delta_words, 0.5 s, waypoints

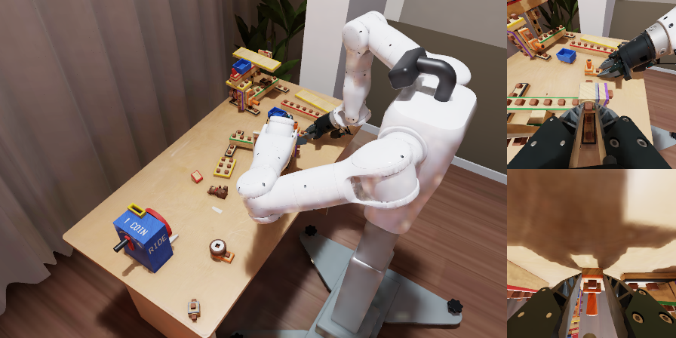R 210 1022 1217, -67 69 27, -37 0 -93, 31. L 127 933 1070, 19 70 68, 96 0 -28, 13. Camera 1036, 0 71 70, 100 0 0

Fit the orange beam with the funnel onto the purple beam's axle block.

R left 5 up 28 near 5 tipnear 6 cw 5 tipright 3 close 31 L tipaway 0 close 13
